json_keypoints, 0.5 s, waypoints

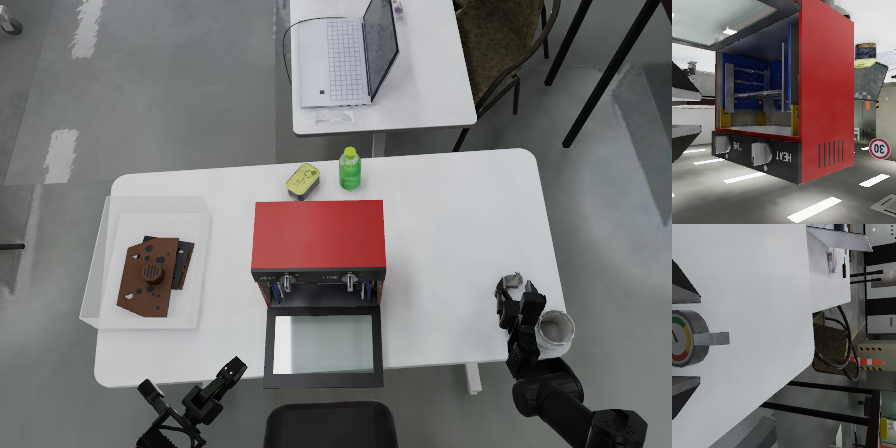R 505 -461 42, 92 -19 -34, -20 -98 0, 55. L 304 193 193, 74 -67 0, 0 0 100, 19. Camera 49 -25 1329, 45 0 -89, -5 -100 -2
{"right": {"points": [394.9, -438.1, 82.9, 512.8, -423.9, 41.6, 497.8, -497.5, 41.8]}, "left": {"points": [215.4, 274.3, 192.8, 303.9, 193.3, 212.1, 304.0, 193.4, 173.3]}}

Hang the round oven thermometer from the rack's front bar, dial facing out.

{"right": {"points": [410.2, -440.0, 68.7, 524.1, -446.0, 27.5, 517.3, -479.3, 27.6]}, "left": {"points": [215.4, 274.4, 192.7, 304.0, 193.4, 212.3, 304.0, 193.5, 172.8]}}
